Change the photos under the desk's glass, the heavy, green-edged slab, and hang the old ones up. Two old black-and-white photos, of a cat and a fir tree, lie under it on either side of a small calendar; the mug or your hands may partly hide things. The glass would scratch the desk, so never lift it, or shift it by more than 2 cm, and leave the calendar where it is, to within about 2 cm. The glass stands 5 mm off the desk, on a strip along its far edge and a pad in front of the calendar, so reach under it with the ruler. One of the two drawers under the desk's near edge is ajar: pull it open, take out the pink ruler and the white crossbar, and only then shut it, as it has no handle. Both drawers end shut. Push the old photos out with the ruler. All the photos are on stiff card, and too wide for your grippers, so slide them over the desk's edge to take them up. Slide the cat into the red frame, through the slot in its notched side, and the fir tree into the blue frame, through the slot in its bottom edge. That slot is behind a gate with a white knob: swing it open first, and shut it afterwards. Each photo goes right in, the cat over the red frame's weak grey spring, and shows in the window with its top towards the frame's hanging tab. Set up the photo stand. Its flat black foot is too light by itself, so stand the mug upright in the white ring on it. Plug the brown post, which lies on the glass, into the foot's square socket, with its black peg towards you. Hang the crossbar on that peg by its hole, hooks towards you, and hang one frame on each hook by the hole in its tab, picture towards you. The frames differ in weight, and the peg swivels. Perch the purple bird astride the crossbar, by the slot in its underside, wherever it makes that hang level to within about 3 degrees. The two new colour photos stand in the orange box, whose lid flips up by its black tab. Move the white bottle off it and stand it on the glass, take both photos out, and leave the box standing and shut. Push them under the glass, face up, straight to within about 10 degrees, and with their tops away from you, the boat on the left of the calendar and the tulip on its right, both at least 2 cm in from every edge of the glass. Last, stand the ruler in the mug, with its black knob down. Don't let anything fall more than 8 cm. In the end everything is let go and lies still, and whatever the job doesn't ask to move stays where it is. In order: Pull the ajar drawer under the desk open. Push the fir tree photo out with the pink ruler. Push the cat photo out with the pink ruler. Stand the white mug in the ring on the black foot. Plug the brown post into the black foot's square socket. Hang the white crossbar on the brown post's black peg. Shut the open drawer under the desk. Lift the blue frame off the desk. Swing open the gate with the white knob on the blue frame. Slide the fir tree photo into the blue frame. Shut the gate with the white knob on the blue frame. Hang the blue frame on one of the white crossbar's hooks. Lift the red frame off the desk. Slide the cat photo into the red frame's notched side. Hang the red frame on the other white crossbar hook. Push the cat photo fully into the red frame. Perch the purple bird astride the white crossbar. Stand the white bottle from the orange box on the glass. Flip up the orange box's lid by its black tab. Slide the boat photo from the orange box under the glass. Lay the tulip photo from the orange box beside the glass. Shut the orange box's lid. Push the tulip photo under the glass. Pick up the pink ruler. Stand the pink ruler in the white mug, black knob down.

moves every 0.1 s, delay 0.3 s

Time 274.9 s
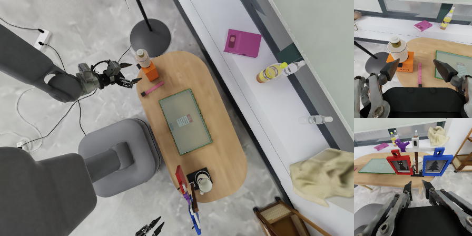C587 R485659134569557545555499417029e401538064 L449655318565557550562499421088e352546322

L498498515500496500500
L498498513501497500500
L499497510501497499500
L498498510
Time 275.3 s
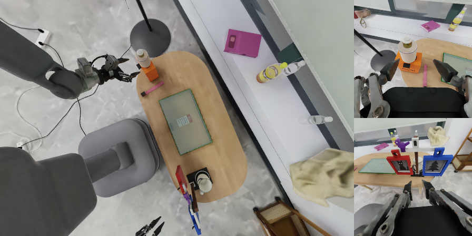C587 R485659134569557545555499417029e401538064 L445655325560558555568499427088e352545322

L499499509500498500500
L499498510501497500500
L500498508
L501498504
